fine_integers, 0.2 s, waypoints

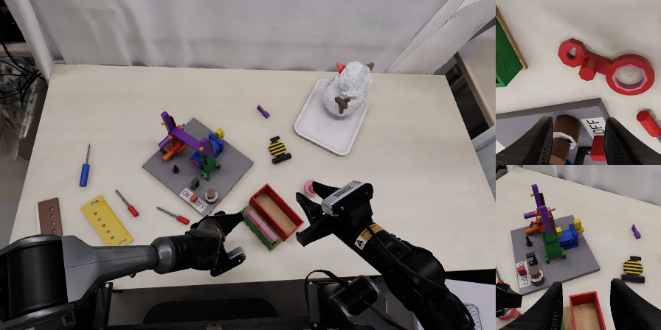R 188 -183 308, 72 45 -53, 53 -85 0, 34. L 181 1 82, 43 -7 -90, -37 90 -25, 36. Camera -3 0 859, 41 -11 -91, -2 -99 11
18789,-18300,30839,-24372,-7045,-13530,3375,18146,66,8180,-5934,26523,-2349,3648

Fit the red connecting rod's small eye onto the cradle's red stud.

18786,-18255,30873,-24378,-6990,-13424,3422,16126,-894,6980,-3348,26392,-395,3690
